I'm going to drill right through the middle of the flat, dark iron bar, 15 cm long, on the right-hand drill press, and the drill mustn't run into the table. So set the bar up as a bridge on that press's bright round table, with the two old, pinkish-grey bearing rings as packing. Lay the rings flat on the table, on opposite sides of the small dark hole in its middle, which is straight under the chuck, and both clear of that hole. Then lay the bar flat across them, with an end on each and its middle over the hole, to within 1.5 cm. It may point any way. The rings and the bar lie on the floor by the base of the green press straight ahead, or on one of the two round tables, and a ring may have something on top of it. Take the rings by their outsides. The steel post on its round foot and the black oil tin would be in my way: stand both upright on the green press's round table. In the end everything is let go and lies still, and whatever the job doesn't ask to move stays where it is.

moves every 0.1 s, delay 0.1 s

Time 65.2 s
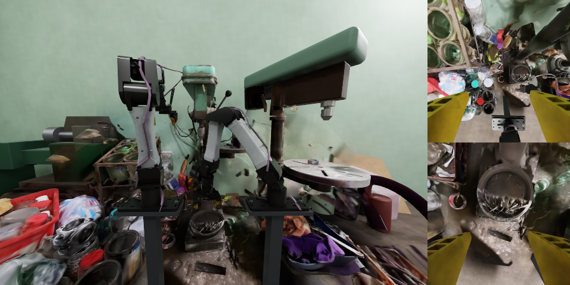C506 R488604409493596526597500525090 L431493424498589546600501503094

R474522496501487499500
R474522496501487499500
R475523494501487499500
R476523493501487499500
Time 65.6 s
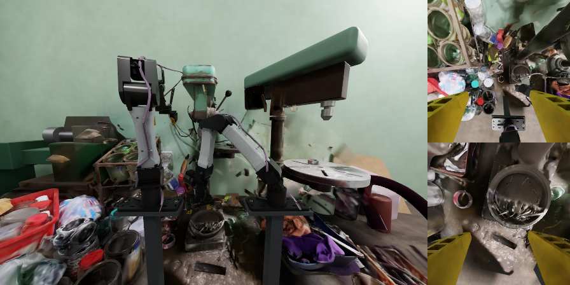C506 R478611409489596527594501535090 L431493424498589546600501503094

R476524493502486499500
R476524493502486499500
R475524493502487499500
R475524494502487499500
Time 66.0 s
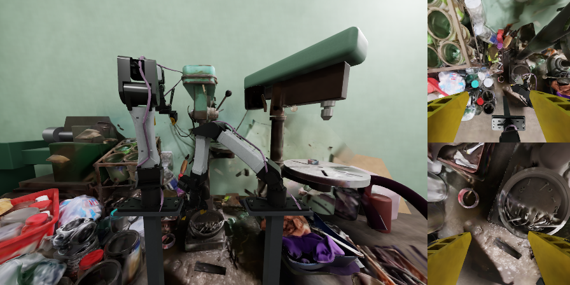C506 R469618409485595528589501546090 L431493424498589546600501503094

R475524493502487500500
R477525493502486500500
R478526492502486499500
R477526492502486499500
